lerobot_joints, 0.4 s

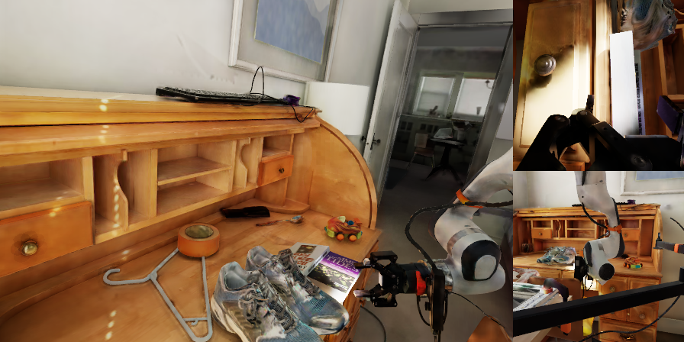R joints -75 55 18 -118 81 113 -74, 464 -254 18, 84 51 -16, 20 -2 98, 69. Camera 362 466 456, 50 -83 -26, -84 -54 10
{"j1.pos": -74.7, "j2.pos": 55.1, "j3.pos": 17.6, "j4.pos": -118.4, "j5.pos": 81.3, "j6.pos": 112.8, "j7.pos": -74.0, "grip.pos": 83}

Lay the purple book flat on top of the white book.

{"j1.pos": -73.7, "j2.pos": 54.9, "j3.pos": 18.5, "j4.pos": -119.3, "j5.pos": 84.3, "j6.pos": 115.5, "j7.pos": -76.0, "grip.pos": 84}
